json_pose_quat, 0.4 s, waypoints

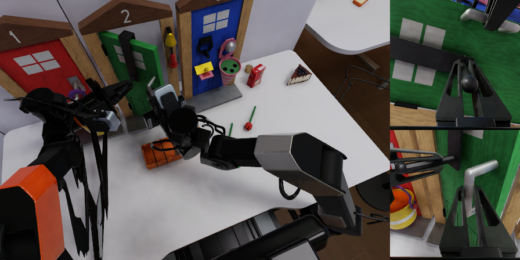R 438 58 237, 97 24 -1, 24 -97 -1, 9. L 468 105 251, 35 -94 1, -25 -10 -96, 11. Camera 66 70 677, 46 -16 -88, -34 -94 0
{"right": {"position": [0.438, 0.058, 0.237], "rotation": [0.089, -0.707, -0.082, -0.697], "gripper": 0.009}, "left": {"position": [0.468, 0.105, 0.251], "rotation": [0.029, -0.220, 0.669, -0.710], "gripper": 0.011}}

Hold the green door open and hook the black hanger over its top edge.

{"right": {"position": [0.438, 0.059, 0.237], "rotation": [0.092, -0.705, -0.084, -0.698], "gripper": 0.003}, "left": {"position": [0.471, 0.103, 0.241], "rotation": [0.033, -0.212, 0.657, -0.722], "gripper": 0.000}}
